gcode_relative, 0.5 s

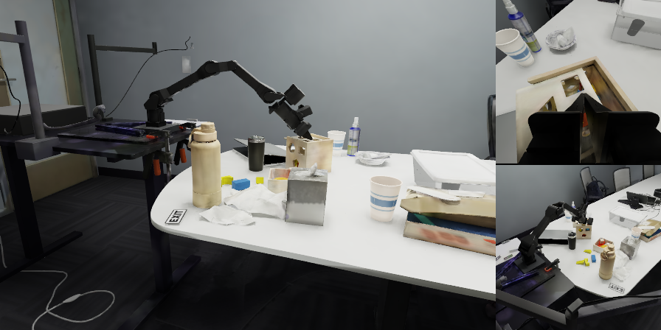R 635 148 143, 65 31 -70, 43 -90 -1, 0. Camera 827 -1191 421, -31 91 -29, 95 33 0

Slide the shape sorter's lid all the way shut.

G91 G1 X20.6 Y-17.7 Z0.1
